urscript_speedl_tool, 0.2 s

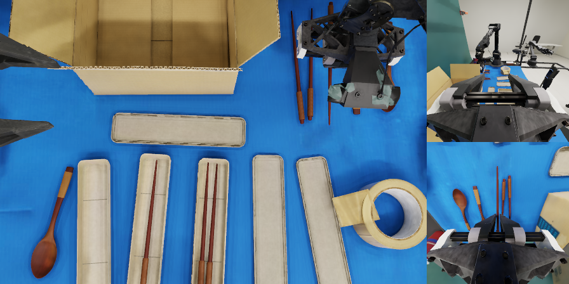R 211 613 270, -1 100 0, -100 -1 6, 5. L -166 383 134, 100 1 -2, -2 -3 -100, 61. Camera 681, 2 98 21, 100 -2 0

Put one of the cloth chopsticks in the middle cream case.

speedl(in_tool([0.141, -0.003, -0.009, -0.01, 0.00, 0.01]), a=5) # right
rq_move(255) # right
speedl(in_tool([0.000, 0.000, 0.000, 0.00, 0.00, 0.00]), a=5) # left
rq_move(0) # left
